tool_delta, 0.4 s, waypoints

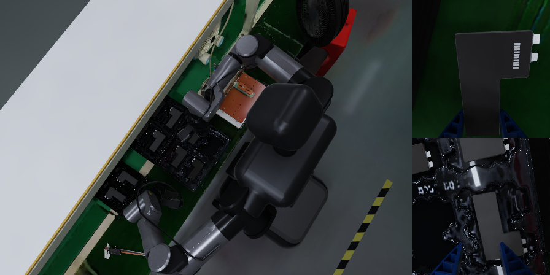R -40 1188 221, -8 98 -20, -69 9 72, 36. L -211 1273 -59, 16 98 12, -24 16 -96, 31. Camera 1341, 0 99 17, 100 0 0

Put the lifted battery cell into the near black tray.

R492487428527541541514 L523423434538516525489
